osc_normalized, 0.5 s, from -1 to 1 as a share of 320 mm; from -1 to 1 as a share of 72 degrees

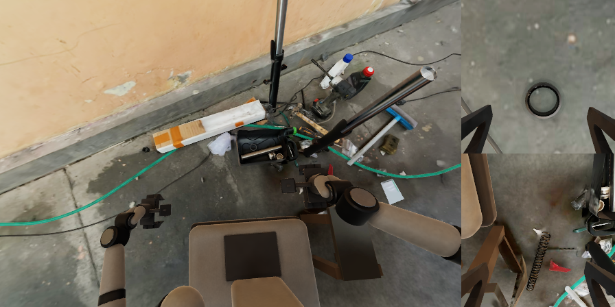R 309 -189 313, 1 -1 -100, 100 -1 1, 89. L 262 371 74, 0 -34 -94, -100 0 0, 89. Camera 256 98 946, 28 -6 -96, -6 -100 4

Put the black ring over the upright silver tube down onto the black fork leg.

[0.000, 0.000, 0.000, 0.000, 0.000, 0.000, -0.99, -0.014, 0.015, -0.084, 0.004, -0.003, 0.005, -0.60]
